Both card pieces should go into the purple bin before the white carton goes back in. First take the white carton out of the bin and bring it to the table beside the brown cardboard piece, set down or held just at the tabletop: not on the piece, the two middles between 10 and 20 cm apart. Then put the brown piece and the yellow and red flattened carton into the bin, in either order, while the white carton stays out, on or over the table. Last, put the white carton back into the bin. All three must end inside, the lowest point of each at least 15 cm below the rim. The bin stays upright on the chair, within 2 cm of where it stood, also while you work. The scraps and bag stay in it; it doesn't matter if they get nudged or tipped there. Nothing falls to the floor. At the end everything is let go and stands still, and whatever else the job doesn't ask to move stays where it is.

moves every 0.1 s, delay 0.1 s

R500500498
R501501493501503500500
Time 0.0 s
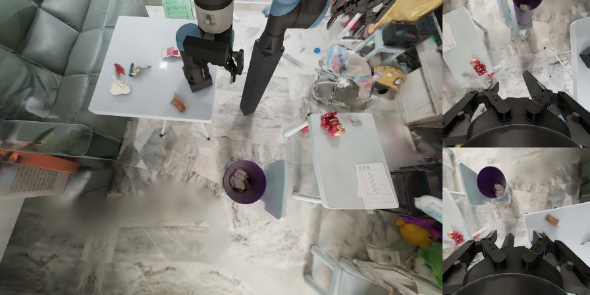C577 R496592334502600497404503529085 L606592383499600498405500533085

R502502485502506500500
R504504477503510500500
R506507469504512500500
R508510461505515501500
R510515454506517501500
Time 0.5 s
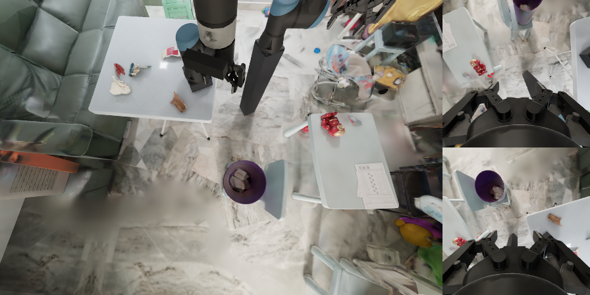C577 R498594321501600503411500546085 L606592383499600498405500533085

R512521449506520502500
R514528445507521502500
R517535441507523503500
R519543439508524504500
R522552439507526505500
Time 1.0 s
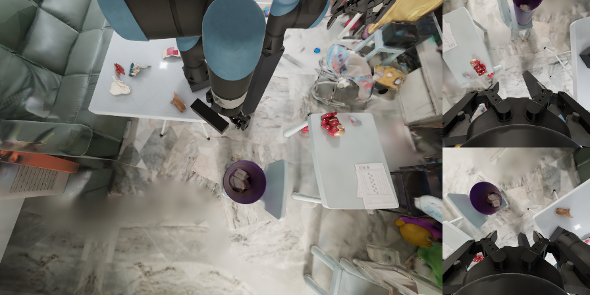C577 R505606298500599511429492570085 L606592383499600498405500533085

R523561441508526506500
R525570443507526507500
R526577447508526508500
R527583453507525509500
R527588459507525509500
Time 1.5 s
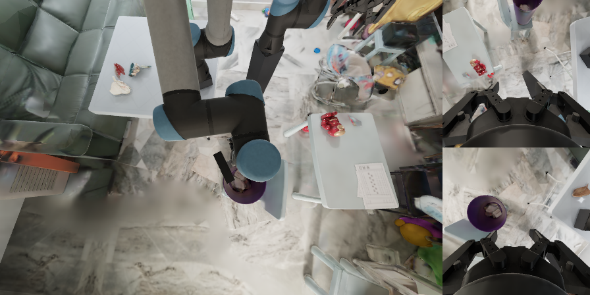C577 R516637272496597523465477591085 L606592383499600498405500533085

R526591467506524510500
R525593473506523510500
R523592481505521510500
R521589487505520510500
R518582493504518509500
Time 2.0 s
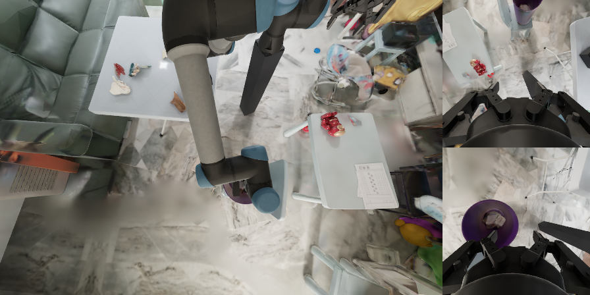C577 R528680260491594534505467594085 L606592383499600498405500533085

R516576497504516509500
R513566501503513508500
R511554503502510507500
R507541504501507505500
R504526503501505503500
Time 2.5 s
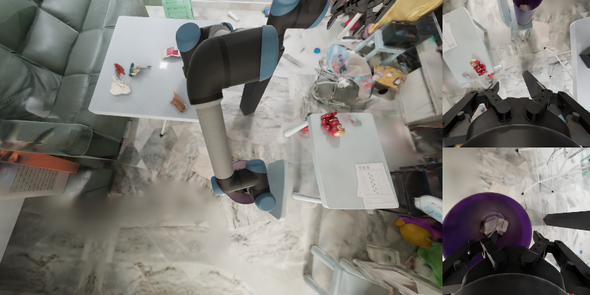C577 R533705259488592538525466591085 L606592383499600498405500533085

R501513503
R501505502
R500502502
R500502502
R499502503
R500502503
R500502502
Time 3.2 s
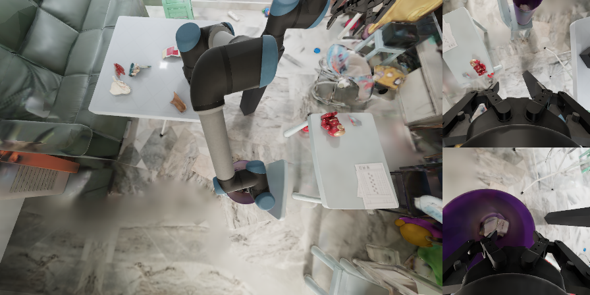C577 R533707260488591539527465590085 L606592383499600498405500533085

hold
hold
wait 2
R501512498500502500500
R505544494500507502500
R510585492500513505500
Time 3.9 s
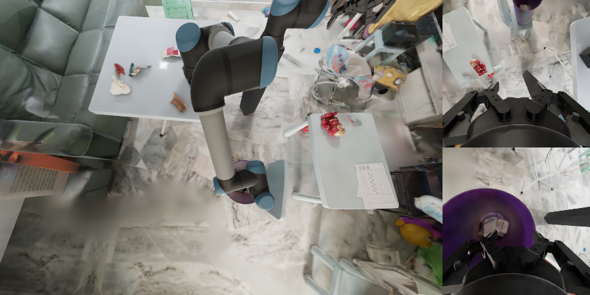C577 R534712259489591539529465589085 L606592383499600498405500533085

R512618495500518507500
R511629504499520507500
R508618511499518506500
R505583512500512505500
R502539507500505503500
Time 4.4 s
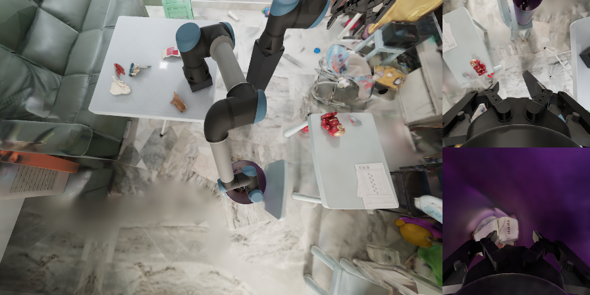C577 R537762261490590542555470578085 L606592383499600498405500533085

R501509502
hold
R501498498
R501498498
R501498498
R501498498
R501498498
R500499499
hold
R500504501500501500460
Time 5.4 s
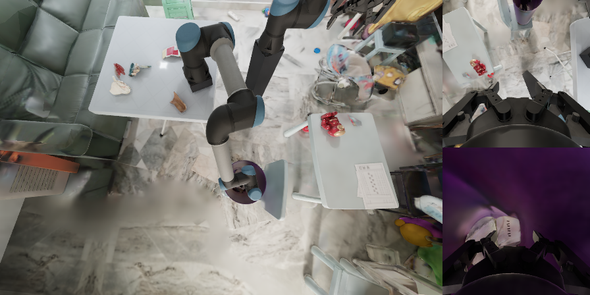C577 R538764261490590542556471578085 L606592383499600498405500533085

R500510504500501500460
R499515506500501500460
R498518508500500500460
R498517508501500500460
R498515508501500500461
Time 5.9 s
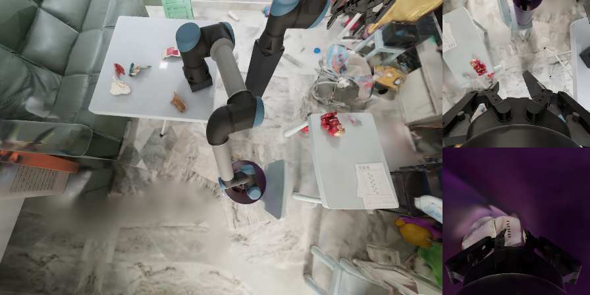C577 R538769263490591541556471577017 L606592383499600498405500533085

R498514508501500500475
R498512508501500500490
R498512509
R498510506
R498509504
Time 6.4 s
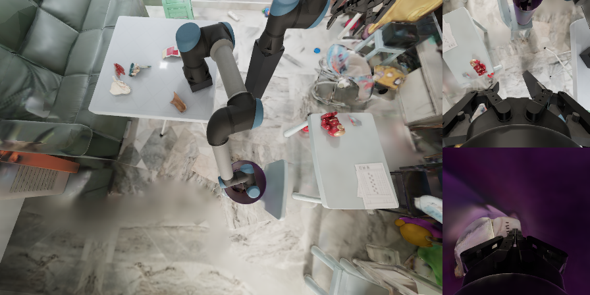C577 R537772264490591541556471577001 L606592383499600498405500533085

R495507499
R493506496
R492505494
R493505495
R493505496
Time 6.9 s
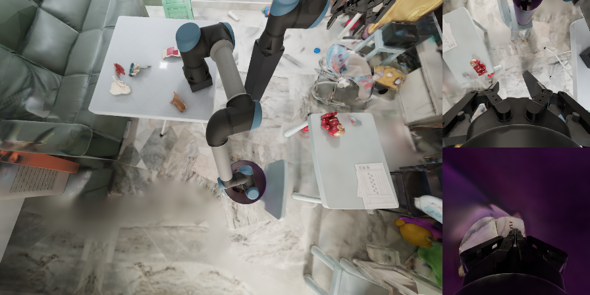C577 R536772261490591541556471577001 L606592383499600498405500533085

R493505496
R493505497
R493505498
R493506498
R494506498
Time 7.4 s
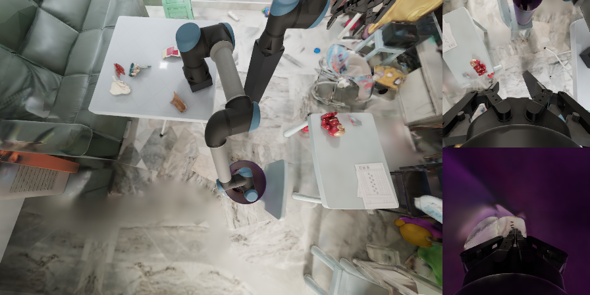C577 R534772258490591541556471577001 L606592383499600498405500533085

R495505499
R495505500
R496499502
R497493503
R497492503
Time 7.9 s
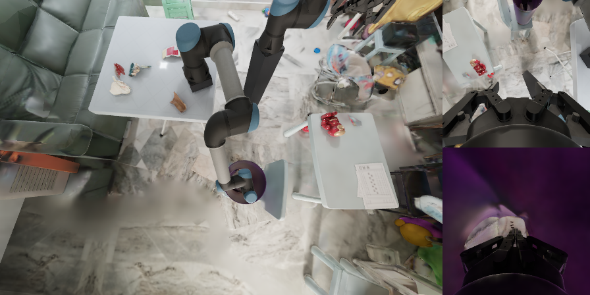C577 R533771257490590542556471577001 L606592383499600498405500533085

R498496501
hold
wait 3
R502501498497499499499
R509504492492495498499
R519505484485491496499
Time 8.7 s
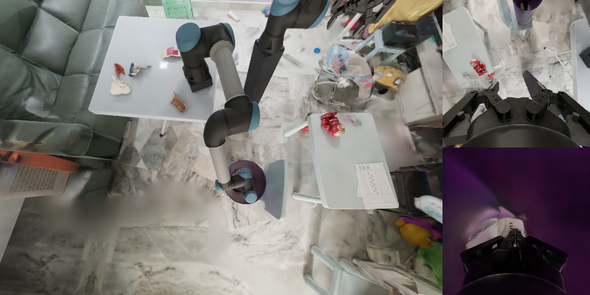C577 R534771257490592539555473579001 L606592383499600498405500533085

R526504478481489496499
R526501479482490496499
R520499485487492497499
R510498493494496498499
R504498498
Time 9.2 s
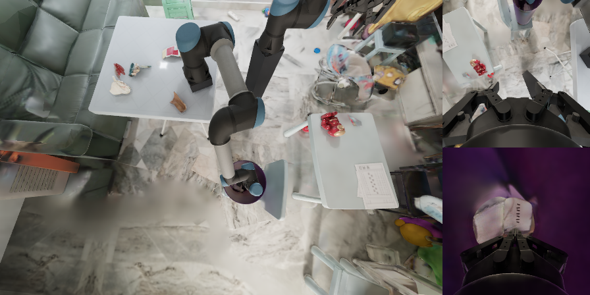C577 R542772249492598516542489590001 L606592383499600498405500533085

R501498500
R501499500
R501499499
R502498499
hold
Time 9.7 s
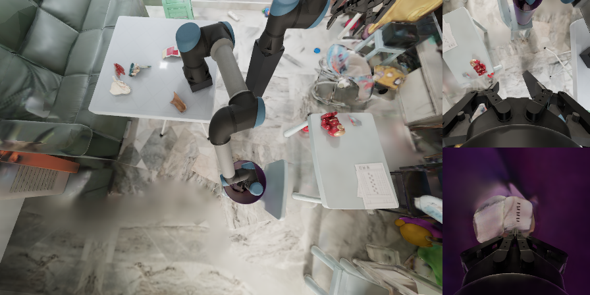C577 R543772249492598516543489590001 L606592383499600498405500533085

hold
hold
hold
R502502500499498501540
R504503500498497501540
R506504501497496501540
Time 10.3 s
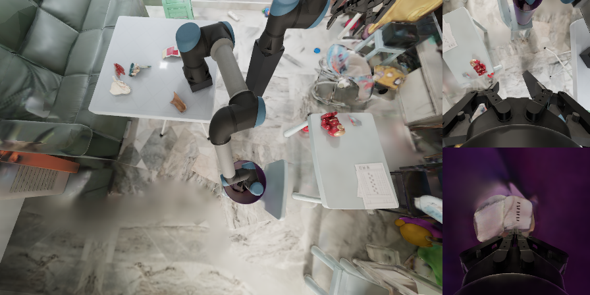C577 R543771249491599514541490591016 L606592383499600498405500533085

R506506503498496501540
R506507504498496501540
R505508504498495502540
R505509504498495502532
R504510505498495502519
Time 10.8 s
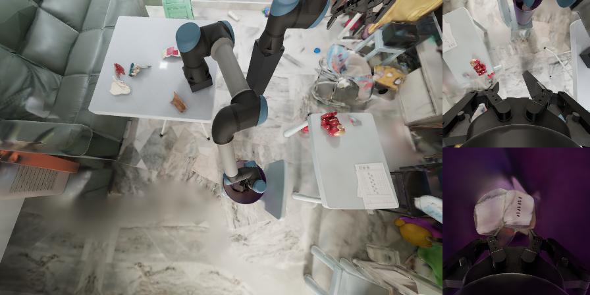C577 R547772249489599509535495594078 L606592383499600498405500533085

R502513504499497501507
R500515504
R499517504
R498516505
R498515504
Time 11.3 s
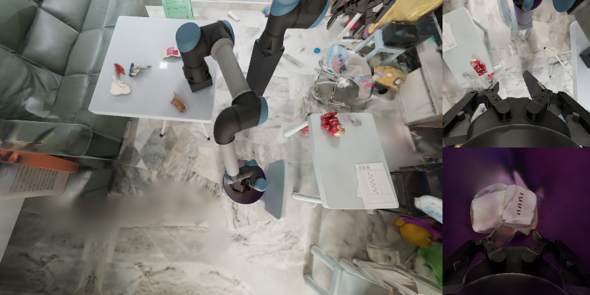C577 R548776249488599507533497594085 L606592383499600498405500533085

R496513505501502501500
R495511505501503502500
R493508506502505503500
R492507506503506504500
R492506506503507504500
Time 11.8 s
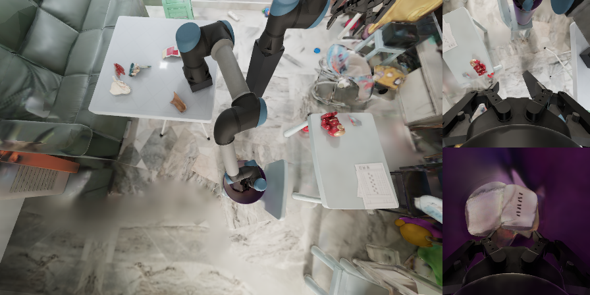C577 R546778249485598510539497592085 L606592383499600498405500533085

R492506506502507504500
R492506505502506504500
R493506505502504503500
R494506505502503502500
R495506506
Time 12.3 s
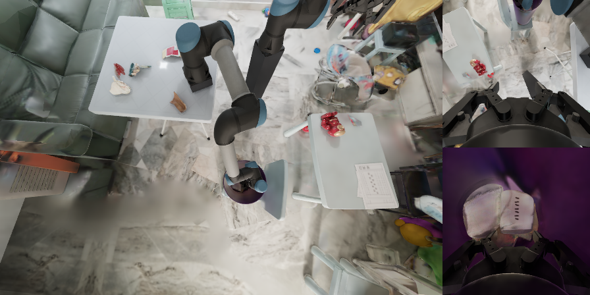C577 R544779250482598513545497589085 L606592383499600498405500533085

R494505505
R494505505501501501500
R494504504
R495503504501502501500
R495503504
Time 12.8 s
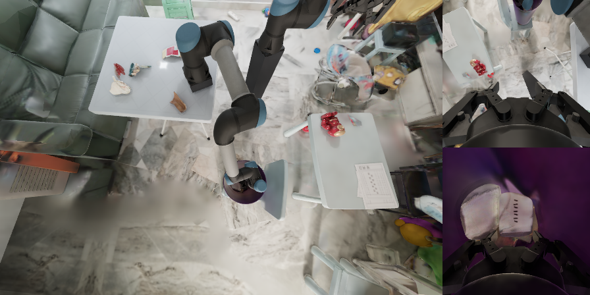C577 R543780251482597514547496588085 L606592383499600498405500533085

R495503503
R495502503500501501500
R495502502
R495501503501502501500
R496501502
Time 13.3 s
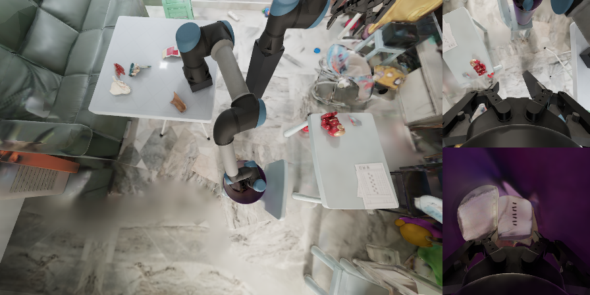C577 R542780252481597514548496587085 L606592383499600498405500533085

R496501502
R497501500
R497501500
R498500500
R498500500
R498500500
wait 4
R500500500500500501460
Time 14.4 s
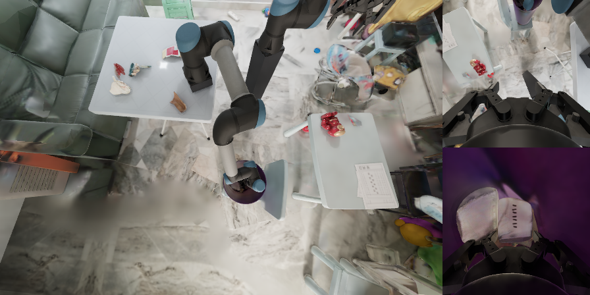C577 R541780253481597515549496587085 L606592383499600498405500533085

R500500500500500501460
R500500500500500500460
R500501501500500500460
R500501501500500500460
R500500501500500500460
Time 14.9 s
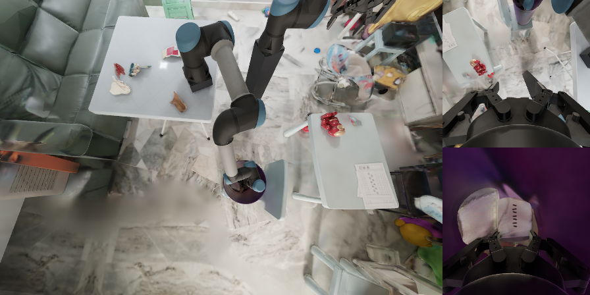C577 R541780252480597515549497587063 L606592383499600498405500533085

R500501501500500500460
hold
hold
hold
hold
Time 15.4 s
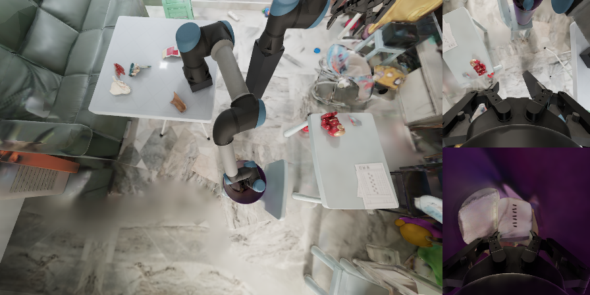C577 R541779252480597515549496587063 L606592383499600498405500533085

R500493499
R499469495
R498436491
R495404489
R491384493
R487376502500499500490
R484379511
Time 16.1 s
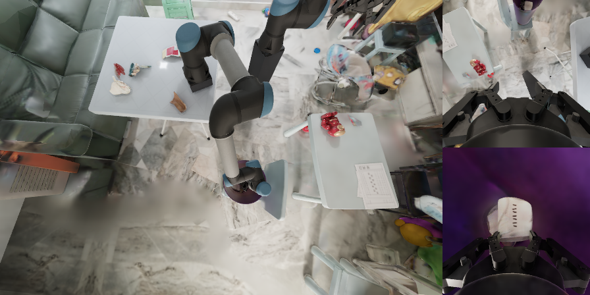C577 R538741251480597516549496587063 L606592383499600498405500533085

R483392518
R484414519
R489444514
R494473506
R498491500
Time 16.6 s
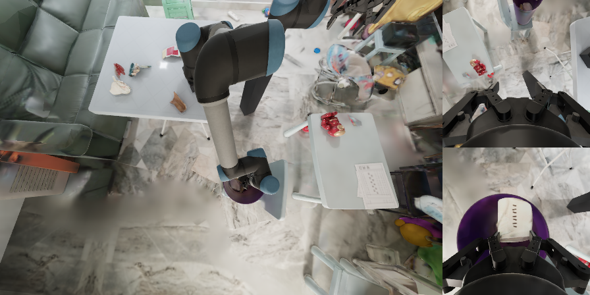C577 R533708258480597515548496587063 L606592383499600498405500533085

R499497498
R499497498
R499498499
R499498499
R499498499
R500498499
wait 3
R497497501
R488491505
R474481511500502500490
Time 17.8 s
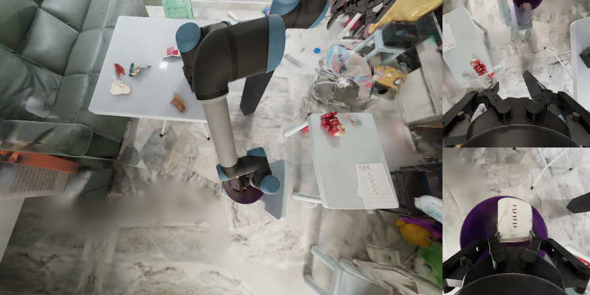C577 R531706259480597515548496587063 L606592383499600498405500533085

R460471519500505500490
R449463527500507500490
R441459538500508500490
R436457548500508500490
R434457560500509500490
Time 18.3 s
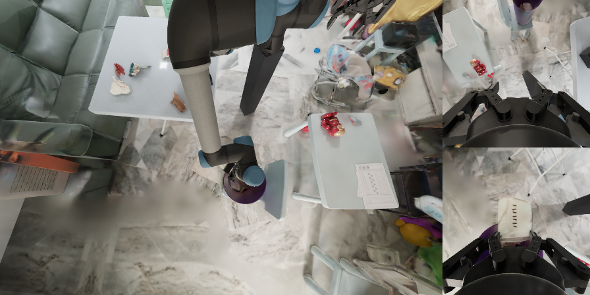C577 R508691272482597518557496582063 L606592383499600498405500533085

R435459570500509500490
R439463580500510500490
R446469586500510499490
R453475591500510499490
R462482591500510500490
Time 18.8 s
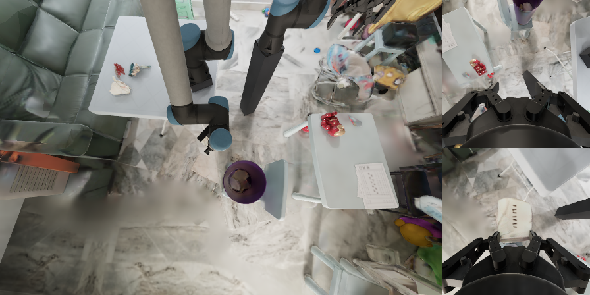C577 R482675308485597520568495573063 L606592383499600498405500533085

R471490589501509500490
R480495582500508500490
R487500573500507500490
R492502561500506500490
R496504545501505500490
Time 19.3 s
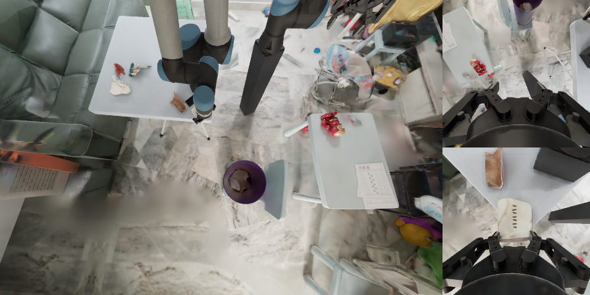C577 R472672346488597523577495563063 L606592383499600498405500533085

R498503528500503500490
R500502512
R500500503
hold
hold
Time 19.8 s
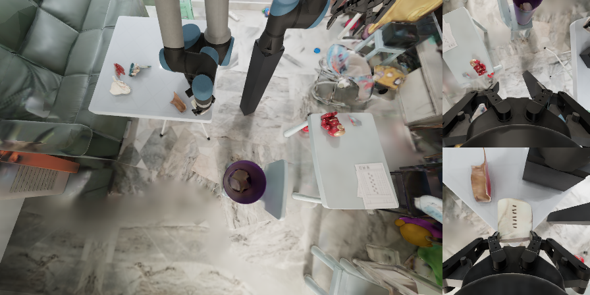C577 R472673351488597523579495562063 L606592383499600498405500533085

hold
hold
R500509500
R499524500
R500530502
R500520502
